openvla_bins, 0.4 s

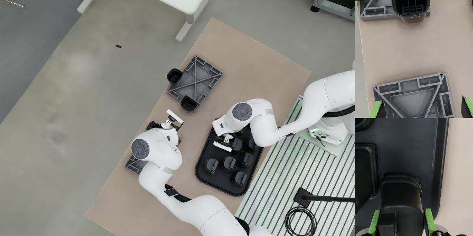R 229 58 1475, -1 23 97, -92 -38 8, 52. L -38 58 1369, 25 -14 96, 81 57 -13, 88. Camera 1528, 0 -23 -97

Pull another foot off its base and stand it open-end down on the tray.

128 122 105 128 128 128 167 135 114 126 132 133 128 255
